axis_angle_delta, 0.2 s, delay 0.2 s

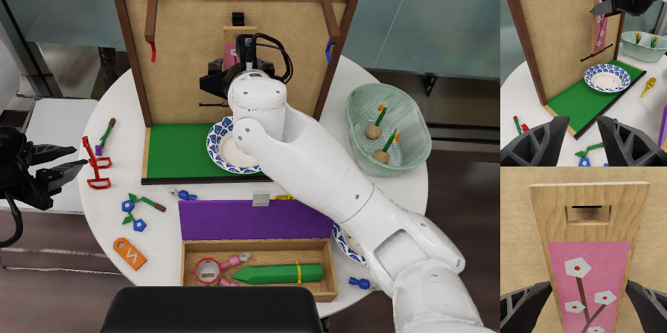R 609 -50 276, 94 2 -34, 2 -100 0, 59. L 401 232 254, 64 -61 -47, -69 -72 0, 23. Camera 3 -3 847, 53 -8 -84, -6 -100 6

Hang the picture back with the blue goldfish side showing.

right position: -0.9 0.0 0.0; gripper: 1.8
left position: 0.0 0.0 0.0; rotation: 0.09 -0.06 -0.99 0.1; gripper: 2.3
